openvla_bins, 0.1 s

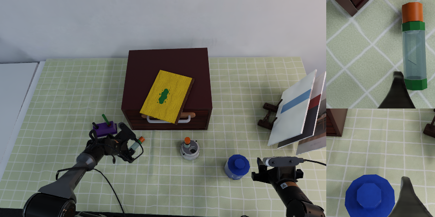R 340 172 732, 3 -34 94, 100 -7 -6, 43. L -143 164 930, 30 18 94, 69 64 -34, 49. Camera 945, -8 -48 -88

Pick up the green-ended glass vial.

128 128 128 128 128 128 113 127 129 129 124 127 126 129
